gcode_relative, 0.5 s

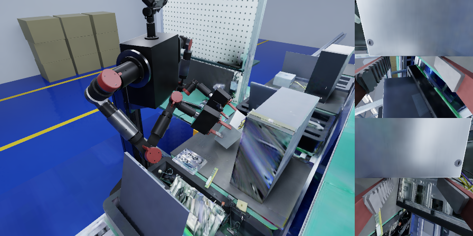R 463 -62 258, 89 11 -44, 44 -4 90, 65. L 474 111 257, 87 -26 -42, -43 4 -90, 66. Base. Camera 537 -850 857, -32 76 -56, 92 39 0

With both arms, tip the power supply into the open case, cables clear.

T1 G91 G1 X18.1 Y4.2 Z-6.5 A-2.1 B-11.3 C-2.6 S64.0
T2 G91 G1 X25.7 Y4.1 Z-9.5 A-1.9 B-10.9 C-2.5 S65.3
